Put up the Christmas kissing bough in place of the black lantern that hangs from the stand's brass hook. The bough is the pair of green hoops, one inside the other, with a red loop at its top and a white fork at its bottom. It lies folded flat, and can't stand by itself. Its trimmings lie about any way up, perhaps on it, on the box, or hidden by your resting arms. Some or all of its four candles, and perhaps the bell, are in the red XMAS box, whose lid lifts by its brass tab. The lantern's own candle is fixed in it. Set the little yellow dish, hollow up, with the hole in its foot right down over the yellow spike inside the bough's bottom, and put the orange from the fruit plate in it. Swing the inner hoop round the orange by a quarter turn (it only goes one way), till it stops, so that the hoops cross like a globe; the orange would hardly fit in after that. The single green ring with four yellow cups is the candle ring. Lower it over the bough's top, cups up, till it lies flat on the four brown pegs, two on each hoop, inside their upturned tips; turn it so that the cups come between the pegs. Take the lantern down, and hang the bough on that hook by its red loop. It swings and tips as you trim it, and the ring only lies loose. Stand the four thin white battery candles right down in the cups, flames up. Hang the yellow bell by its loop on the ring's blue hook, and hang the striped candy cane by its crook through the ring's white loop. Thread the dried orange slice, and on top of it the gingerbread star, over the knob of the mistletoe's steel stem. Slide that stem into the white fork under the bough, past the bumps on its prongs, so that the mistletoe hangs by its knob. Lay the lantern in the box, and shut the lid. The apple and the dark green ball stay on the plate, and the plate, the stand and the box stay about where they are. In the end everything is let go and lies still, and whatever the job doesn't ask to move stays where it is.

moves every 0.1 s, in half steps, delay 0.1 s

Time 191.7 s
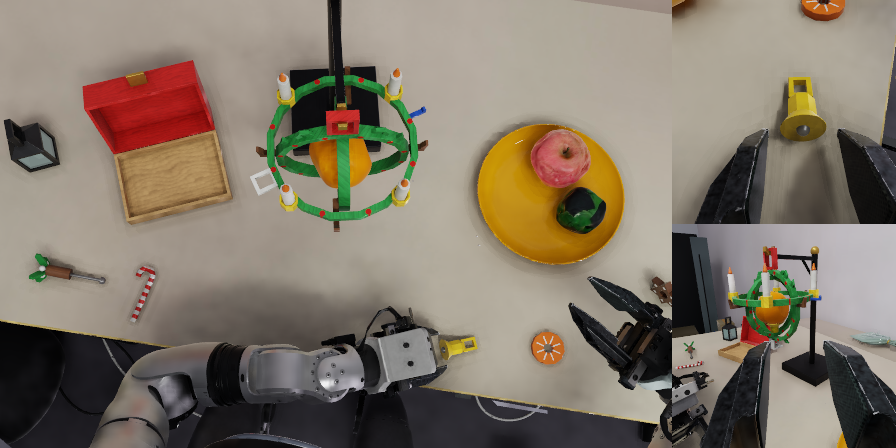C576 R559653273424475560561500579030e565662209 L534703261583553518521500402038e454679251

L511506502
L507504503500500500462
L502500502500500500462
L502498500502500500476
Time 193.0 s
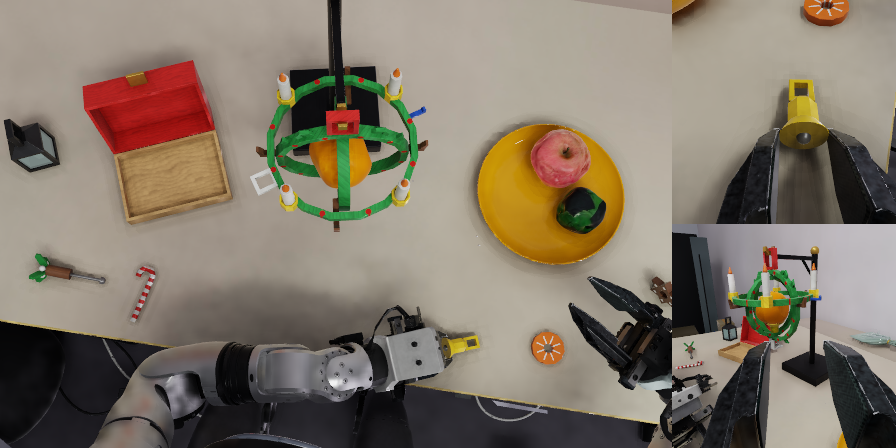C576 R559653273424475560562501579030e565662209 L536698262584551520522503402026e455679251

R481524510475498519500 L499450525510482480490
R472530513467498529500 L499460537517476472490
R470532514465498529500 L500460543521474470490
R470532514465498531500 L504460540522474467490
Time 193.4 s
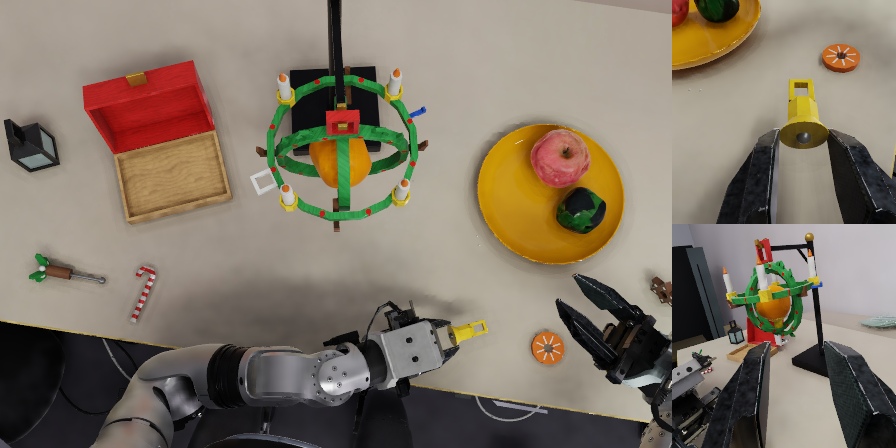C576 R555658275427476565560525576030e564663207 L536691268587535535535507407026e454680249

R472532513467498529500 L504462540522474467490
R472532513465498531500 L502466540523474469490
R472532513465498531500 L501464538523476469490
R470532514465498531500 L501464538523476469490
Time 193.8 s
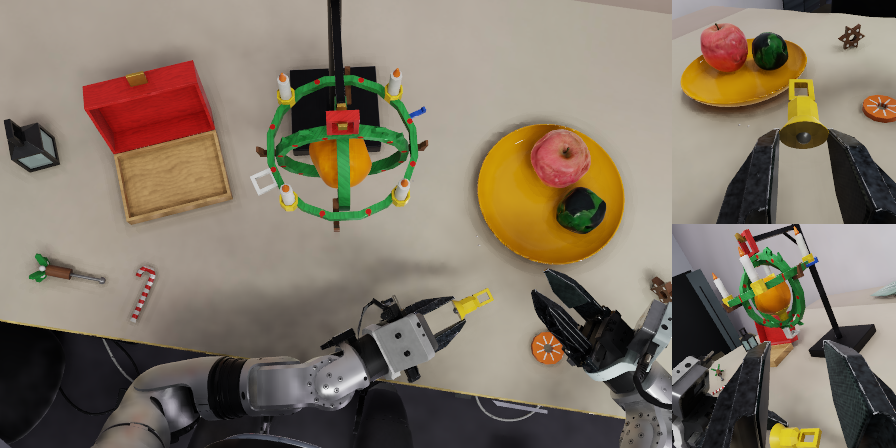C576 R551663277431478568554547570030e564664206 L537685274585516550549511413026e454682246

R470532514465498529500 L499464539523474469490
R479522508477498521500 L501478524514482479490
R481520508479498518500 L500482520513484481490
R483520507479498518500 L498482521513486483490
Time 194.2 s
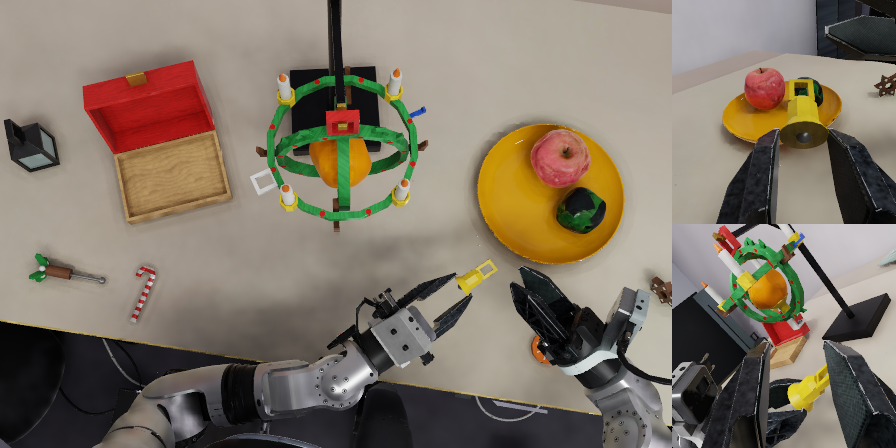C576 R547668279433481572546566560030e563665206 L537680280578496562562511422026e456683244

R481518508479498520500 L498482521513486483490
R487510505487498515500 L499490514508490488490
R489508504488500512500 L498490513506492489490
R489508504490500510500 L498490513506492491490
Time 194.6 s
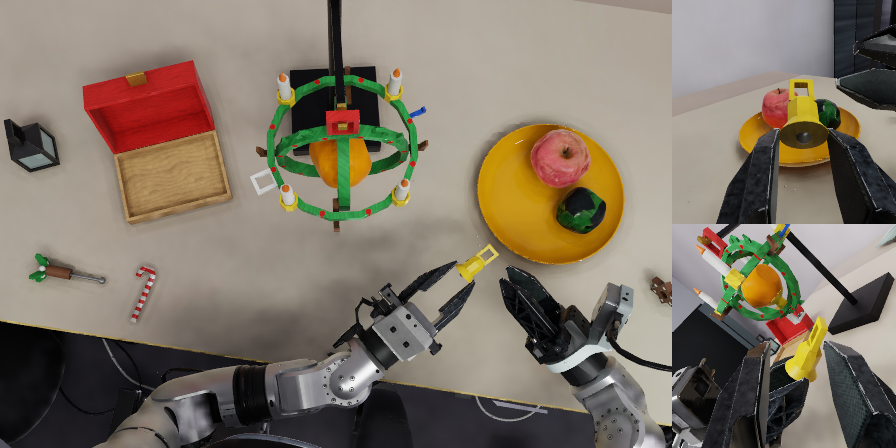C576 R546671280434483573541574554030e562665206 L537678282574488566567510426026e458683243

R487508507488500512500 L498488513508492490490
R487510505488498512500 L500488512508490488490
R487510505488498512500 L500488512508490488490
R489508504490498510500 L500490510506492491490
